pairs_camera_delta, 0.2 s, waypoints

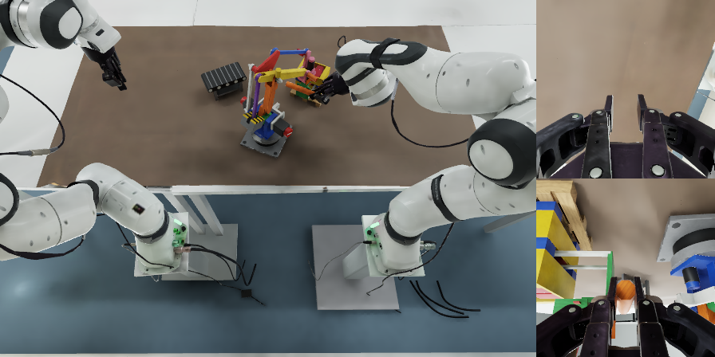R 161 -294 1068, -59 6 81, -44 81 -38, 19. L -445 -291 929, 4 44 90, 21 87 -44, 28. Camera 982, -2 -42 -91

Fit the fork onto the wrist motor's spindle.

R: position x=-8 y=+12 z=-7 rotation rx=+0.0 ry=-0.5 rz=-0.5 grip=-19 | L: position x=+0 y=+0 z=+0 rotation rx=+0.1 ry=+0.0 rz=+0.0 grip=+1
